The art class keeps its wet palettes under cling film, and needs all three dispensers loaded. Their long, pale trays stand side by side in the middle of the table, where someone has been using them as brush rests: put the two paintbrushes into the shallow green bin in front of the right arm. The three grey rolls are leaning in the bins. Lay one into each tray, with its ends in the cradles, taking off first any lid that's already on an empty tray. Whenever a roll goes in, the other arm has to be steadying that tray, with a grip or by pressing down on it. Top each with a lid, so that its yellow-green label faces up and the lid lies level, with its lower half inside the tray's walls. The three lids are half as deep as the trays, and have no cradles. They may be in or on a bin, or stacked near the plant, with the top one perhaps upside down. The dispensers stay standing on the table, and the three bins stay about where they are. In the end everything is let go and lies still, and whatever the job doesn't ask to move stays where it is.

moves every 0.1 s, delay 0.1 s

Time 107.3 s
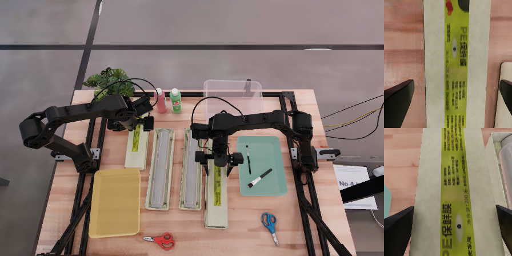C565 R526736307497574433400501506070 L442735359500598519600500498079

R500503497498500500490
R500504501497500500490
R500505501496500500490
R500504501497500501490
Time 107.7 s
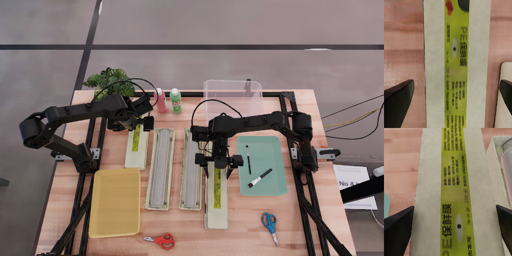C565 R526737307497572430400502507070 L442735359500598519600500498079

R500504501497500501490
R499504502
R499505502
R499503502500500500514
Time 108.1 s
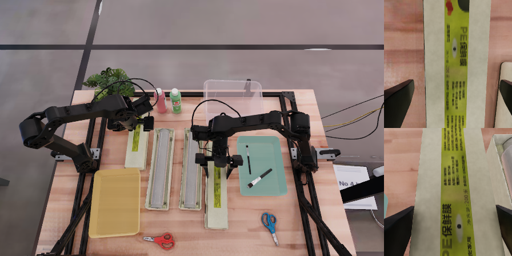C565 R526738308496570428400501507070 L442735359500598519600500498079

R500501501500500500511
R500500500500500500509
hold
hold
